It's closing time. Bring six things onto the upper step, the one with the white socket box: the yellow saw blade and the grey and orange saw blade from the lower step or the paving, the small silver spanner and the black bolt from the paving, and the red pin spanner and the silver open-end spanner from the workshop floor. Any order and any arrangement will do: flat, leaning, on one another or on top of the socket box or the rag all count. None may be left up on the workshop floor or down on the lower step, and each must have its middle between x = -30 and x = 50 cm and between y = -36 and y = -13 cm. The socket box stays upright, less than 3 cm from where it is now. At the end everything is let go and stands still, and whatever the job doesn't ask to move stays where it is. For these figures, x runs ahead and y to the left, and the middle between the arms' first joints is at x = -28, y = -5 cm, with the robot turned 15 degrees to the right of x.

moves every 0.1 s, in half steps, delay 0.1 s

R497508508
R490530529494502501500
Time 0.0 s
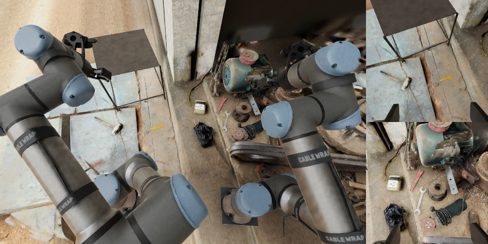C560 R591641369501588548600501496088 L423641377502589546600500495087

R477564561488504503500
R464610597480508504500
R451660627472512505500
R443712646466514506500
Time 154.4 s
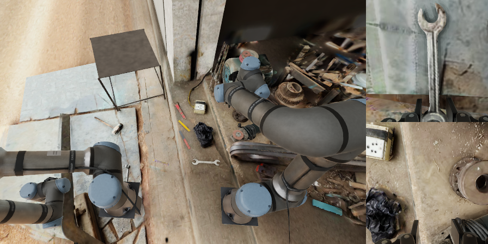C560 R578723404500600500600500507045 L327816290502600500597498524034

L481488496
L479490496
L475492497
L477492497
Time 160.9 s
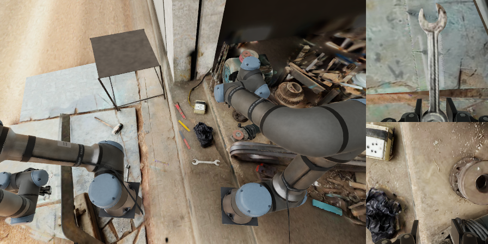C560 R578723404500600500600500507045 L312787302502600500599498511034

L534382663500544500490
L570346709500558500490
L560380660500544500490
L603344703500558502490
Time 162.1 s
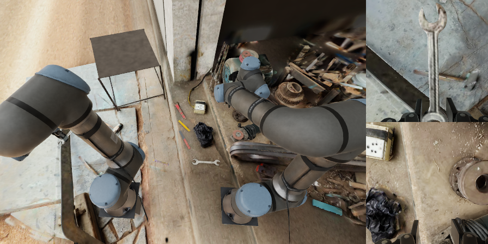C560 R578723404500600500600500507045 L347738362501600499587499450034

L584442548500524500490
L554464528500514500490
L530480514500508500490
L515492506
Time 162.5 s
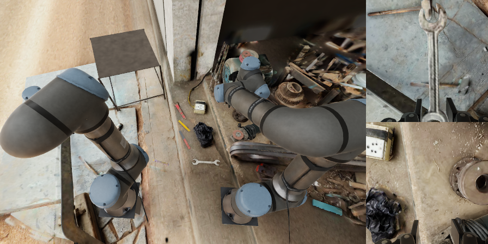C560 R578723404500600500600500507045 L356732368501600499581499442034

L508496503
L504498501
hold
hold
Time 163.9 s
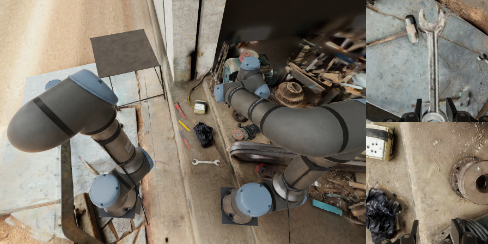C560 R578723404500600500600500507045 L378737382501600499565499424034

L700552572500558500490
L723554559500564500490
L747558542500570500490
L701546528500556500490
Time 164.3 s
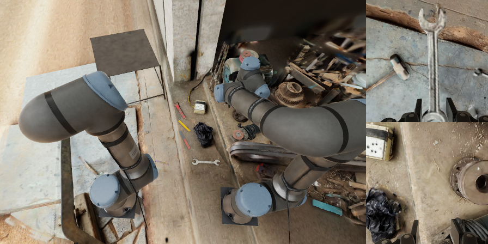C560 R578723404500600500600500507045 L405743391500600499541499409034

L733554514500566500490
L761558492500572500490
L712548488500560500490
L741554464500568500490
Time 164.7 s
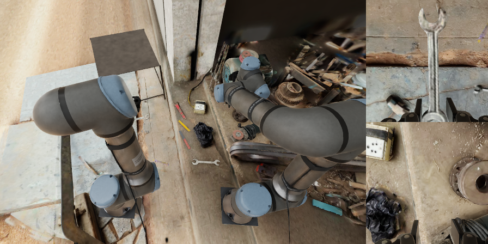C560 R578723404500600500600500507045 L434749393500600499514499401034

L760558436500576500490
L709546442500560500490
L729550413500570500490
L738554384500574500490
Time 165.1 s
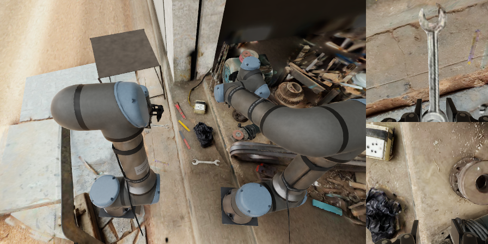C560 R578723404500600500600500507045 L462755387500600499486499401034

L687544400500560500490
L698548373500566500490
L697548349500572500490
L654538374500558500490
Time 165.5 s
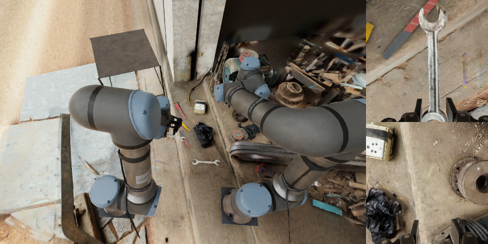C560 R578723404500600500600500507045 L488761373500600500459499409034

L655540350500562500490
L647542333500564500490
L642544313500568500490
L633544300500570500490
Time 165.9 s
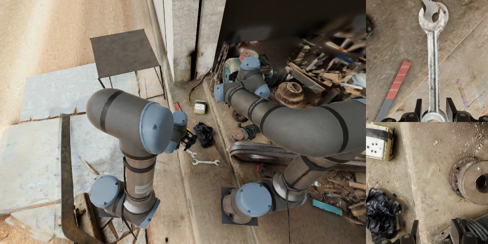C560 R578723404500600500600500507045 L507765355500600500436500423034

L613540303500568500490
L590536318500562500490
L569530340500552500490
L549524371500542500490
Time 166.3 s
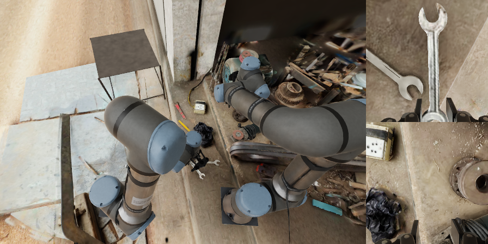C560 R578723404500600500600500507045 L520770332500600500418500443034

L533518405500530500490
L519512439500518500490
L510508465500510500490
L504506483
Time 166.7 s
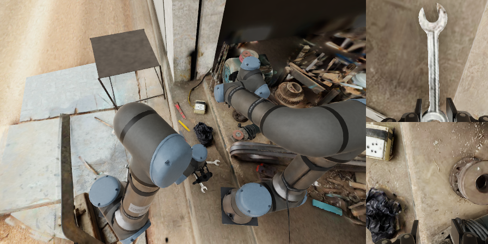C560 R578723404500600500600500507045 L524772321500600500411500453034

L501504492
L500504496
hold
hold
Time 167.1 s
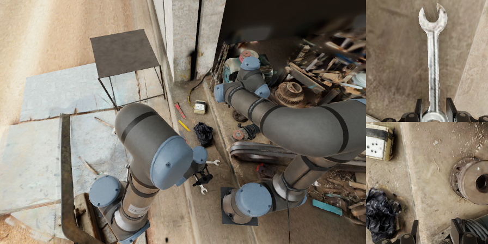C560 R578723404500600500600500507045 L524772320500600500411500454034

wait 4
L502506502
L502514502
L502520504
L502524504
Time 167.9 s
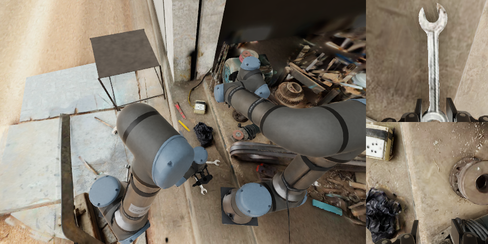C560 R578723404500600500600500507045 L524773320500600500411500454034

L502524504
L502522502
L502522502
L502520502
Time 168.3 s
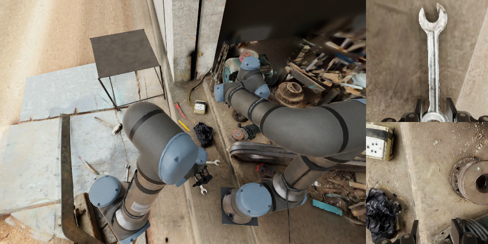C560 R578723404500600500600500507045 L524776320500600500411500454034

L502514502500500498514
L502510502500500498510
L500506500500500500510
L500502500500500500510
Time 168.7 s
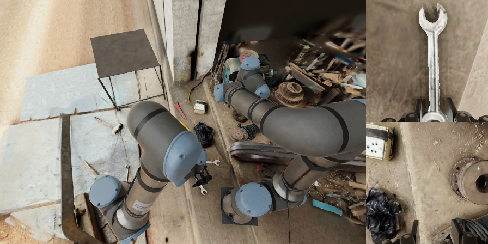C560 R578723404500600500600500507045 L525778320500600500411500454034

L500502500500502500510
hold
hold
hold
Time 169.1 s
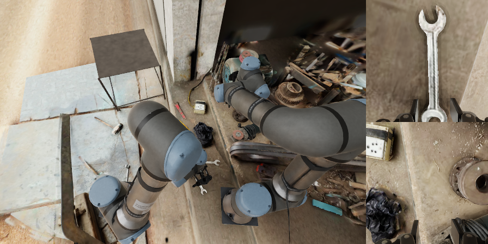C560 R578723404500600500600500507045 L525778320500600500411500454043

hold
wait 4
L500490500
L500480500
L496470499
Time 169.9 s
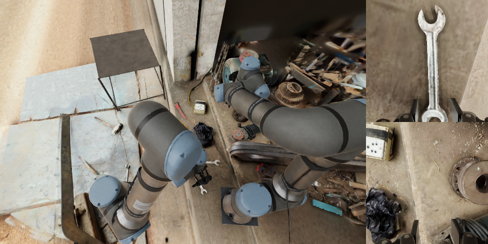C560 R578723404500600500600500507045 L524778320500600500411500455043

L492464499
L482466498
L474470499
L468476498
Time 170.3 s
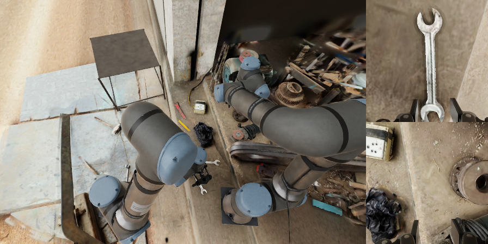C560 R578723404500600500600500507045 L523774320500600500411500455043

L463478496
L461482497
L463482496
L469486498
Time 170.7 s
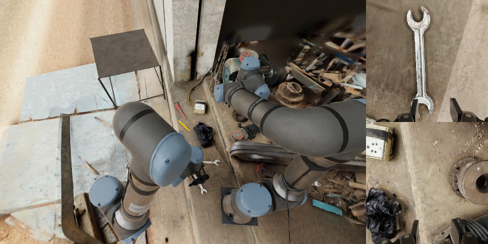C560 R578723404500600500600500507045 L519772320500600500411500455043

L474486499
L474488499
L476488499
L476488499
